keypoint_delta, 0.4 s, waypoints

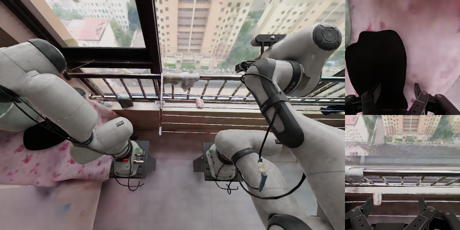R 363 513 461, 1 87 49, 100 0 -2, 89. L -741 891 323, -59 76 -27, 73 64 24, 69. Camera 1768, -1 92 40, 100 1 0

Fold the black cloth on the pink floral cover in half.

L501499499460465488538534514
